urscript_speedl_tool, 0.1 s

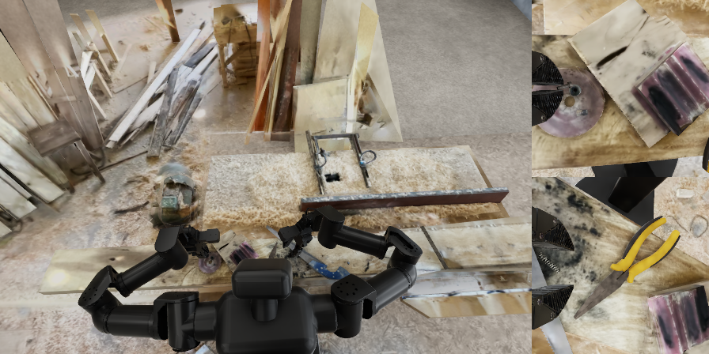R 68 1268 469, -36 92 -17, -45 -1 89, 39. L -297 1255 454, 19 98 3, 5 2 -100, 5. Camera 1317, -2 83 56, 100 3 0

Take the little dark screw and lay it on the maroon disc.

speedl(in_tool([-0.009, -0.003, 0.014, 0.06, -0.04, -0.02]), a=5) # right
rq_move(159) # right
speedl(in_tool([-0.023, 0.003, 0.014, -0.02, -0.08, -0.06]), a=5) # left
rq_move(255) # left
